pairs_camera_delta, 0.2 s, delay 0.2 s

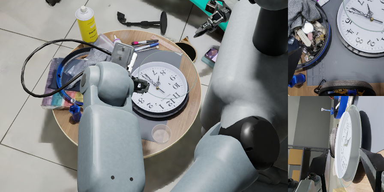R 206 -243 1196, -81 56 -18, -3 26 96, 36. L -53 -51 897, 6 -10 99, 95 32 -3, 101. Camera 1016, 0 -50 -87

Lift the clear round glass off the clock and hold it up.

R: position x=+26 y=+54 z=+17 rotation rx=-13.8 ry=+1.6 rz=+0.2 grip=-14 | L: position x=+70 y=-50 z=+68 rotation rx=-11.7 ry=+5.4 rz=+14.9
